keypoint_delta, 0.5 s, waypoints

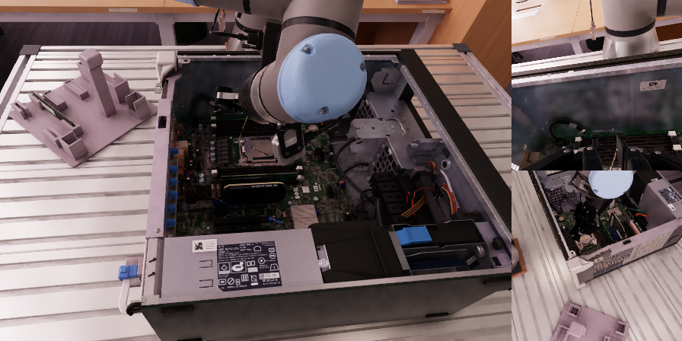R 9 406 461, -22 73 65, 97 20 11, 24. Camera 483, 5 79 62, 100 -7 0

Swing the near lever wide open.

R481497498504502501495500500
